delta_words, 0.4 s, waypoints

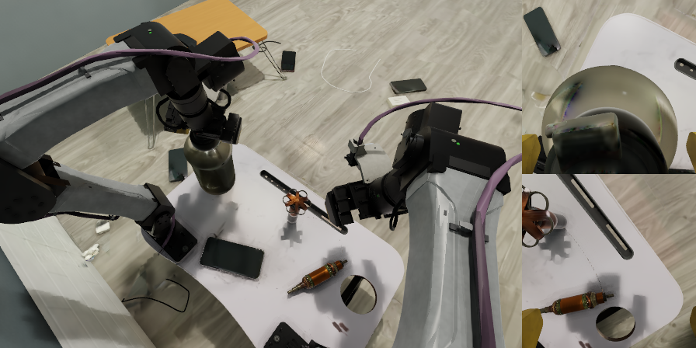R 190 464 197, -6 97 23, 97 1 23, 93. L -118 459 365, 1 96 26, 98 4 -20, 93. Camera 914, 0 87 50, 100 0 0

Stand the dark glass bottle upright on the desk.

R right 0 open 1 L left 3 up 9 near 2 tipaway 0 open 1
